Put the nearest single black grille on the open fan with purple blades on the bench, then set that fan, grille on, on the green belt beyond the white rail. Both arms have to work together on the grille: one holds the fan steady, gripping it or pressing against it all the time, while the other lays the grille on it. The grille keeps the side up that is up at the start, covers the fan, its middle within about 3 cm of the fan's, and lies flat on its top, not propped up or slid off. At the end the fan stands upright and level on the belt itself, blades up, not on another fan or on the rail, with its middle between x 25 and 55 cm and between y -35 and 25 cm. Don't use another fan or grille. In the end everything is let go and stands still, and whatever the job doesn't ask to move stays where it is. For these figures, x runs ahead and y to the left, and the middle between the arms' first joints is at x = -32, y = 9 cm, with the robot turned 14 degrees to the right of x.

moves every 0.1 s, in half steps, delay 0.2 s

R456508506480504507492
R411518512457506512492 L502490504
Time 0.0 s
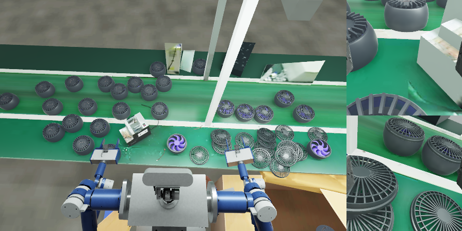C561 R596801368503535594595470508086e604787227 L398806371502540592600499498087e393787228

R397512515453508514490 L502490504
R397510515453508514492 L502494502
R396508507451508516492 L502492502
R398510497449508516494 L500492502
R397510483447508516494 L500496502
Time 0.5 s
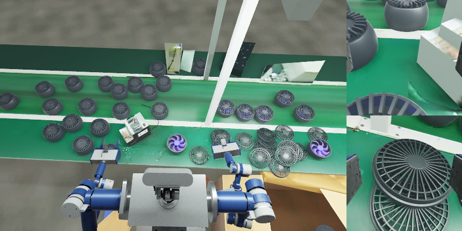C561 R571807369503573569599486510070e572797261 L398806371502540592600499498087e393787228

R397510475447508516495
R397510471447508516494
R397510469445508515495
R441504483470504509500
R486498497494500502500
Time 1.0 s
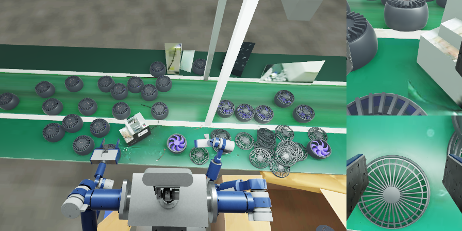C561 R546811363495596529600504504061e547787288 L398806371502540592600499498087e393787228

hold
hold
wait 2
R507534518506504496500
R512564537512508495500
R514572539512508493500
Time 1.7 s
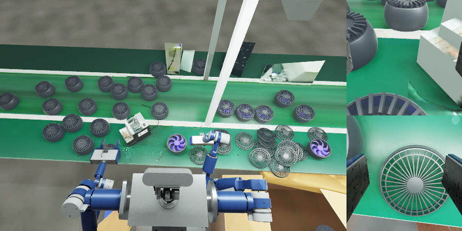C561 R540811364493597523600507502061e542782293 L398806371502540592600499498087e393787228

R514570541514508493500
R511564529510506494500
R507556516506504496500
R504546506
R502540498
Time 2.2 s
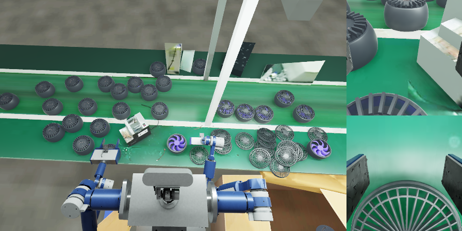C561 R544829373501594534600501494061e546788283 L398806371502540592600499498087e393787228

R499522476504500498500 Le486498499
R498506454510500498500 Le486498499
R496500448510500500500
R498500448510500498500
R496502448510500498500
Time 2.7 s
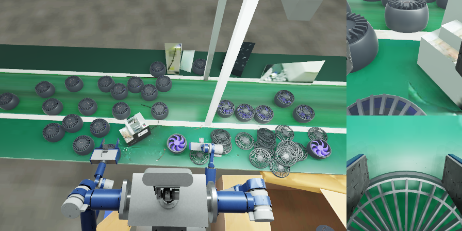C561 R544835367502592540600501494061e550791269 L397806371502539592600499498087e391787228

R497502446508500500500
R498476466522510511500 L551498486502518500500
R499452488535522524500 L601496475504534500500
R499458482536526534500 L614496469504540500500
R497472470532530540500 L612496469504540500500e423484510
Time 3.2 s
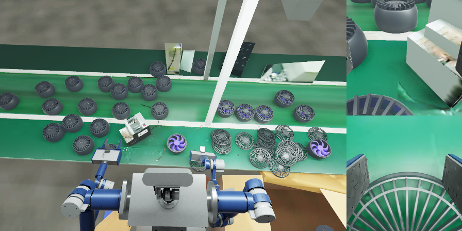C561 R544831357500584554599508488061e555791249 L405806370510538592599499489087e388786228

R496482460528530541500 L613498471502538502500
R498486458528530543500 L613500473500536502500
R502490448524528547500 L613504477496530504500
R505494438520526551500 L613510483494526508500
R509498426511522555500 L613510487492522508500
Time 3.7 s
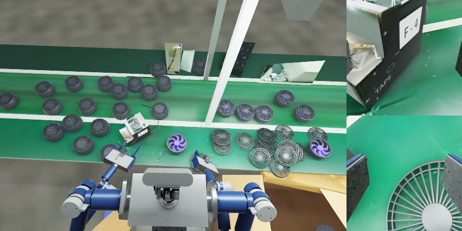C561 R543823349490561578580552469060e567780218 L437805362542537583589500455087e374785233

R512502416507520556500 L613512489490520508500
R514508413505518554500 L613512491490520508500e546544588
R514512411501516554500 L613510491490520508500e558540587
R518520413500516548500 L613510491490520510500
R520528413498516542500 L615510491488520509500
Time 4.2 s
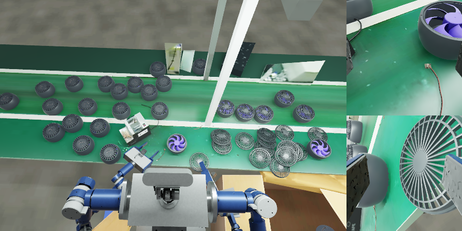C561 R546822329480544587534587464060e588763199 L468809358555548568578501437087e381796252

R512518451497508520500 L564504497494512504500
R503504488 L514496503e522502495
L498500502e515500483
hold
hold
